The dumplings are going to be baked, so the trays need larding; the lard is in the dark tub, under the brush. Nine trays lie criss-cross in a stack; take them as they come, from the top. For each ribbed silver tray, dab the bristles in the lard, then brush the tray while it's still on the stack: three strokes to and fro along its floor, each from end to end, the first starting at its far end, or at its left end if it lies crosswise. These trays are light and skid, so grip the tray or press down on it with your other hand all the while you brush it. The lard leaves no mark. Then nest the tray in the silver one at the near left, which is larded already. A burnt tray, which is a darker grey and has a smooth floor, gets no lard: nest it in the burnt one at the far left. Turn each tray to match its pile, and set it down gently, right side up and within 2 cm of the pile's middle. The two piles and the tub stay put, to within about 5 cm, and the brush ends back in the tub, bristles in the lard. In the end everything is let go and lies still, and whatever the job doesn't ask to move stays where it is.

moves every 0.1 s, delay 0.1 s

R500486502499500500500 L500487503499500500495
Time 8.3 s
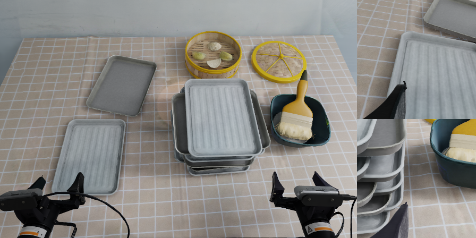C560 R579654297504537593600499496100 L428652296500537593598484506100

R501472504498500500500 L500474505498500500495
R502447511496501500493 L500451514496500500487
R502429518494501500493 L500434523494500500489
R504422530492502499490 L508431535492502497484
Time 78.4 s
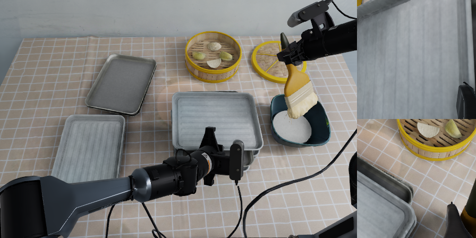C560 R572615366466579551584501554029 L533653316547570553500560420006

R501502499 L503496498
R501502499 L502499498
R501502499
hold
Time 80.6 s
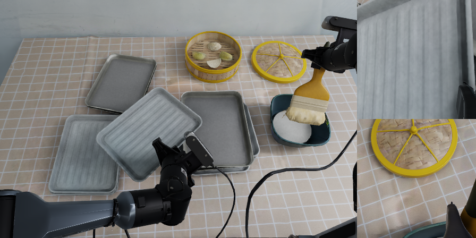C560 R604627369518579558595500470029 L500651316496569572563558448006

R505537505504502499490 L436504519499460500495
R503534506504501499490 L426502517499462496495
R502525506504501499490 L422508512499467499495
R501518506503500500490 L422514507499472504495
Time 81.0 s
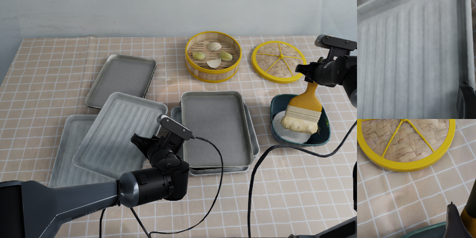C560 R605640369520579558595500468029 L483651322471572564582553477006

R501513505503500500490 L429527504498477510495
R501511505503500499490 L437535504498479513495
R500507505 L454536501498486510495
R500503505 L468535499499492507495
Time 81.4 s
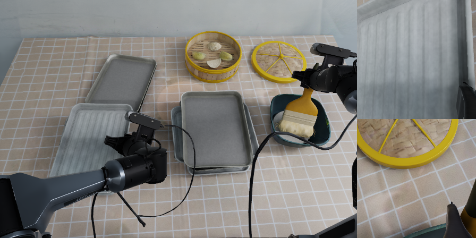C560 R606646369520578559595500468029 L464658324454571553583555497006

R500500505 L480524499499497505495
R500500504 L486514500500499505495
R499500504 L487507500500499506495
R499500504 L486505499499499507495
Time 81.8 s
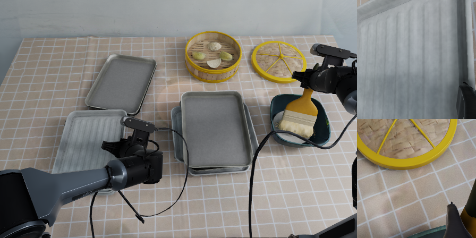C560 R606646369521578559595500467029 L461664324454572552584554500006

R499501503 L486505498499498507495
R500501502 L485505498499498507495
L487504498499498506495
L490501498499499505495
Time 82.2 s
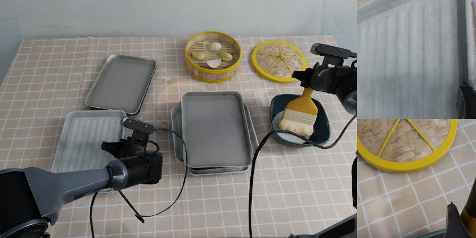C560 R606646370521577560595500467029 L459665324452571551583556500006

L494499499500499503495
L497499500
hold
hold
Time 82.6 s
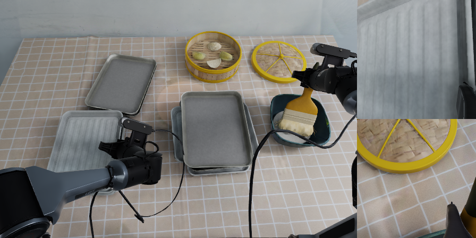C560 R606646370521577561595500467029 L457665324449569551581559500006

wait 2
R500488500 L501505500
R500475499 L501509500
R499452499501500500490 L501511500
R499432499 L502511500
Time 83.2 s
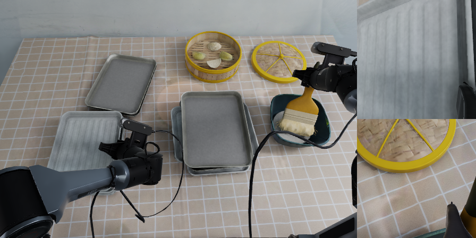C560 R606644370521578559594499467029 L457666324447569550580560501006

R498432498503499500490 L503509501
R498440496503499500490 L504507501
R498462496 L504504501
R497478496 L504503500
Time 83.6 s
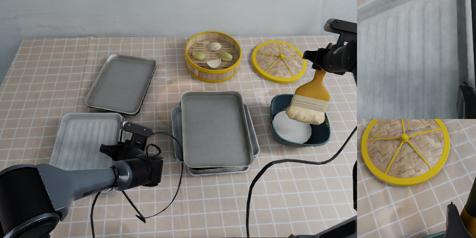C560 R606627371521577560594500467029 L456669324447568550580561501006

R497485496 L503500500500501498515
R498486497 L502498500500501498515
R498486497 L502498500500501498510
R498486497 L502498500
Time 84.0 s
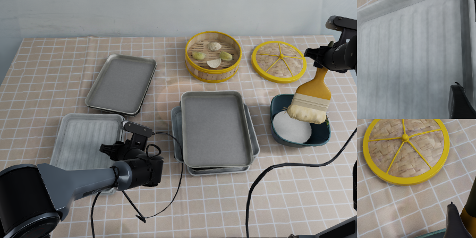C560 R606626371521578560594500467029 L456669324447568551579561501019

R498487498 L507494496
R499490499 L512490491
R499495500 L514481489
L517474488500500496500
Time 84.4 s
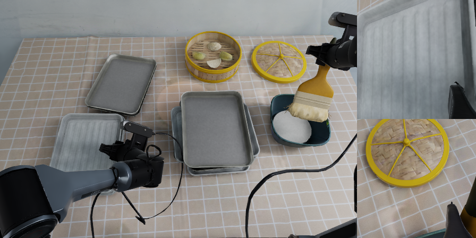C560 R606623370521576561595500468029 L457666323446567551578563500019

L527476494499500490500
L536480500499499484500
L547487506499499476506
L553492510499500470506
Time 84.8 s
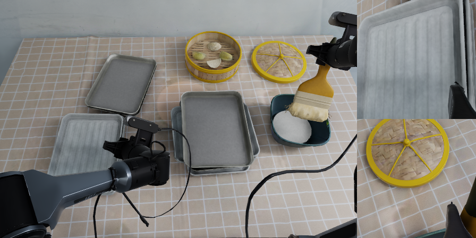C560 R606623370521576561595500468029 L463659323450570551582557502020

L557496512500501462500
L558496513500501457500
L559495514500500454500
L561492515501500452500
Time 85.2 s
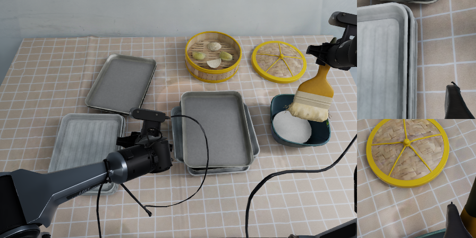C560 R606623370521576561595500468029 L477659326477584550596526502024

L565490517501500453500
L567487517502500453500
L560487515501500462500
L554488513501500469500
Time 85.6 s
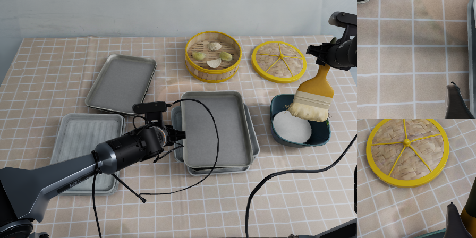C560 R606623370521576561595500468029 L494658331514586550598482503024

L537491509501500480500
L525491506501500487500
L516490504501499491500
L514490504501499492500
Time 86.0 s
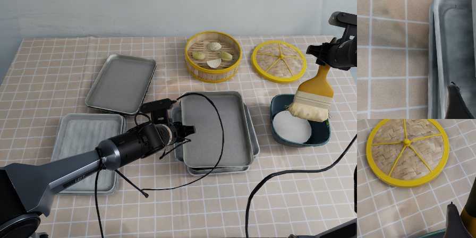C560 R606623370521576561595500468029 L502659333527583549595468503024

L513490503501500492500
L513491503501500492500
L511492503501500494500
L507494502501500496500
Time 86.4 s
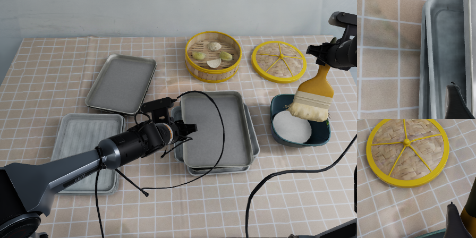C560 R606623370521576561595500468029 L504657333530581550593463504024

L504497501
hold
hold
hold
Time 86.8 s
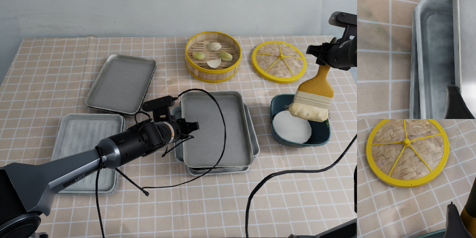C560 R606623370521576561595500468029 L505656334532580550592461503024

hold
L503507504
L506514509
L508519512
L507520514
L506516513
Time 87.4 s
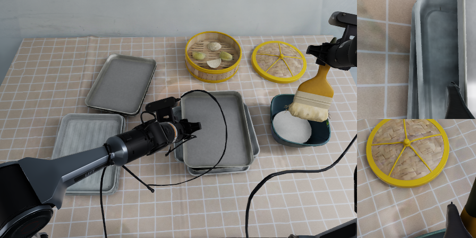C560 R606623370521576561595500468029 L507661336532581549592461504024

L505512511
L503506507
L501502504
L499500503501501501490
